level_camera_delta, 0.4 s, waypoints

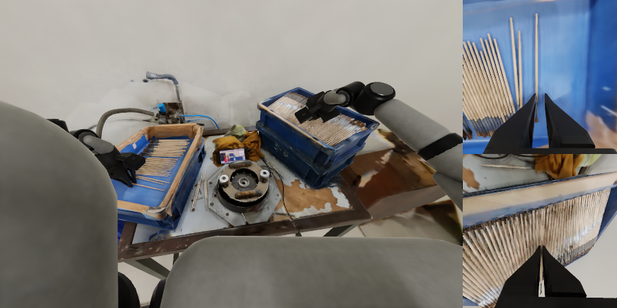R 316 360 551, -3 88 48, -44 -44 78, 3. L -338 460 315, 25 95 -19, -27 -12 -96, 15. Base. Camera 607, 0 71 70, 100 0 0

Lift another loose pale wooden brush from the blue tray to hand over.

R502503500500500500497 L503504502501502500502 B500500500
